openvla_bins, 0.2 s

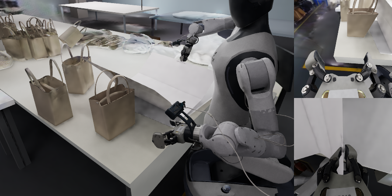R 272 -294 1587, -37 84 39, 61 -10 79, 8. L 51 124 779, -80 -2 60, 55 -41 72, 126. Camera 769, 0 -86 -51

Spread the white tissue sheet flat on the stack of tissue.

147 125 153 133 130 123 0 128 128 128 128 128 128 255
